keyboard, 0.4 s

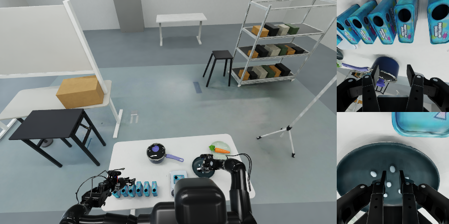R 255 1261 492, -1 99 17, -100 -1 -3, 25. L -308 1120 383, 37 79 49, -93 27 26, 56. Camera 1296, -2 73 69, 100 3 0

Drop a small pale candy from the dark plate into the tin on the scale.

R> f10 x25
